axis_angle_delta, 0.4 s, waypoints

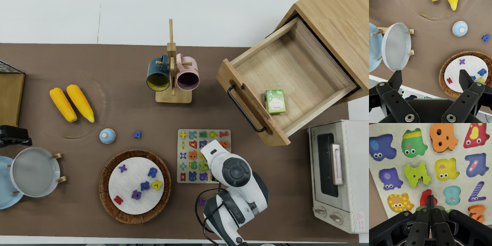R 439 -139 23, 1 1 -100, 99 -15 1, 0. L 489 418 355, -10 1 -100, 35 -94 -4, 87. Camera 481 -15 859, 15 0 -99, 1 -100 0

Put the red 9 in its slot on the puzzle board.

right position: -0.5 -0.4 -0.2; rotation: -0.46 0.86 0.20 0.5; gripper: 0.0
left gripper: 8.8
